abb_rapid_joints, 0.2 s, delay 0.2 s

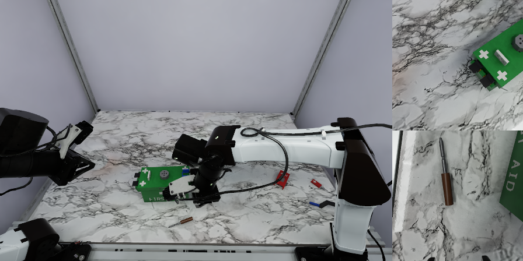R joints 70 112 92 -61 -5 -33, 132 -11 108, -1 20 -98, 97 23 3, 32. L joints -35 37 54 -63 -1 -2, 161 289 234, 59 -38 -72, -54 -84 0, 18. Camera -175 -1 643, 76 0 -65, 1 -100 1
T_ROB_R: MoveAbsJ [69.9,111.5,92.4,-60.9,-5.3,-33.4], vmax, fine, tool0;
T_ROB_R: g_MoveTo 32.0;
T_ROB_L: MoveAbsJ [-35.0,37.2,53.6,-62.8,-1.3,-1.8], vmax, fine, tool0;
T_ROB_L: g_MoveTo 18.4;

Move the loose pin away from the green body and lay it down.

T_ROB_R: MoveAbsJ [71.5,115.9,93.4,-58.7,-6.9,-36.3], vmax, fine, tool0;
T_ROB_R: g_MoveTo 31.2;
T_ROB_L: MoveAbsJ [-34.4,37.3,53.7,-62.1,-0.5,-1.3], vmax, fine, tool0;
T_ROB_L: g_MoveTo 18.9;
